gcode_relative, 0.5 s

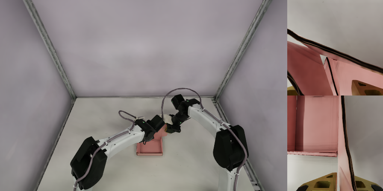R 375 -102 120, -2 46 -89, 100 1 -2, 1. L 347 47 114, 49 16 -86, 28 -96 -2, 34. Camera -73 42 861, 70 -2 -71, -1 -100 1

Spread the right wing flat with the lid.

T1 G91 G1 X0.0 Y0.0 Z0.0 A0.0 B0.0 C0.0 S0.0
T2 G91 G1 X0.4 Y0.3 Z0.6 A-0.1 B-0.2 C0.2 S28.9
